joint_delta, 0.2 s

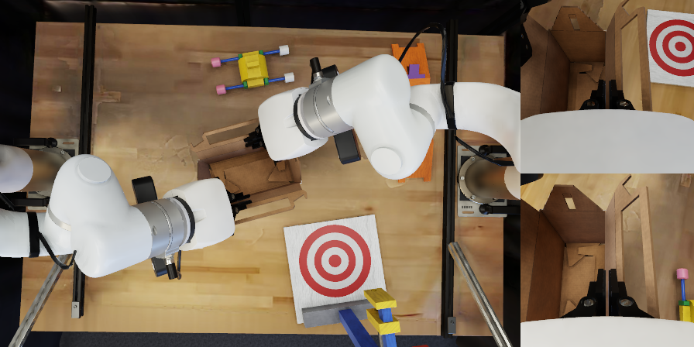R joints -18 1 13 51 43 19 119, 61 33 207, -16 59 -79, 96 27 1, 2. L joints 11 -16 -19 33 37 16 123, -55 54 207, 16 -59 -79, -96 -27 1, 4. Camera -20 20 860, 3 0 -100, 2 -100 0

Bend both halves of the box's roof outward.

R491514491516507509480499 L508516473516521507466499
